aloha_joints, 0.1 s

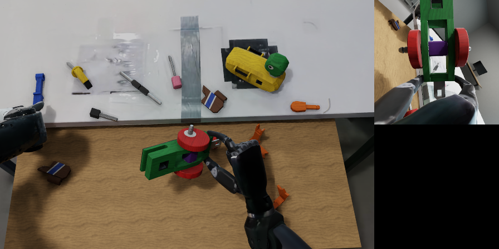R joints -21 -22 48 10 -28 -7 -50, 444 -48 107, 54 82 -19, 56 -18 81, 51, tips 0 95 172, 1 163 187, -13 98 116, -31 103 119, -51 105 116. L joints -74 52 -104 18 -133 4 71, 561 376 33, 85 -10 -52, -7 95 -30, 47, tips 36 84 176, 37 147 185, 37 94 119, 53 96 115, 70 102 111. Camera 126 -17 905, 42 2 -91, 4 -100 0
[-1.292, 0.907, -1.821, 0.308, -2.322, 0.074, 1.247, 0.55, 0.036, 0.084, 0.176, 0.037, 0.147, 0.185, 0.037, 0.094, 0.119, 0.053, 0.096, 0.115, 0.070, 0.102, 0.111, -0.364, -0.376, 0.846, 0.167, -0.480, -0.117, -0.869, 0.58, 0.000, 0.095, 0.172, 0.001, 0.163, 0.187, -0.013, 0.098, 0.116, -0.031, 0.103, 0.119, -0.051, 0.105, 0.116]

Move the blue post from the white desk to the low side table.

[-1.288, 0.892, -1.825, 0.335, -2.323, 0.076, 1.232, 0.51, 0.036, 0.084, 0.176, 0.037, 0.147, 0.185, 0.037, 0.094, 0.119, 0.053, 0.096, 0.115, 0.070, 0.102, 0.111, -0.364, -0.376, 0.846, 0.167, -0.480, -0.117, -0.869, 0.02, 0.001, 0.095, 0.172, 0.001, 0.162, 0.187, -0.013, 0.098, 0.116, -0.031, 0.103, 0.119, -0.051, 0.105, 0.116]
